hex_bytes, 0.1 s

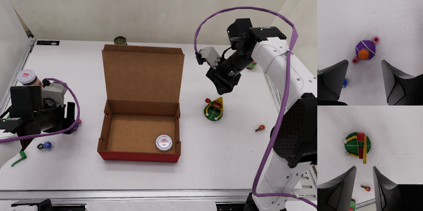R 246 568 411, -25 95 16, 47 -2 88, 30. L -302 630 294, 7 78 62, 99 1 -12, 62. Camera 702, 3 86 51, 100 -4 0

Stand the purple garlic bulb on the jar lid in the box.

800800800800800800A978008008008008008004CE
